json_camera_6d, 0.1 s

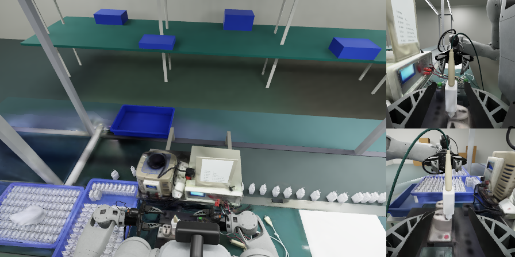R -7 439 916, -97 10 24, 10 -71 70, 57. L -139 410 896, 99 6 8, 2 72 -70, 47. Camera 1178, 2 -70 -71
{"right": {"position": [-0.007, 0.439, 0.916], "rotation": [-0.240, -0.700, -0.673, 0.099, -0.707, 0.700], "gripper": 0.057}, "left": {"position": [-0.139, 0.410, 0.896], "rotation": [0.100, -0.694, -0.713, 0.016, 0.717, -0.696], "gripper": 0.047}}

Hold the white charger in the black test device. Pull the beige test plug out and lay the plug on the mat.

{"right": {"position": [-0.017, 0.441, 0.915], "rotation": [-0.243, -0.694, -0.678, 0.082, -0.711, 0.698], "gripper": 0.056}, "left": {"position": [-0.135, 0.414, 0.896], "rotation": [0.098, -0.699, -0.709, -0.007, 0.712, -0.702], "gripper": 0.046}}
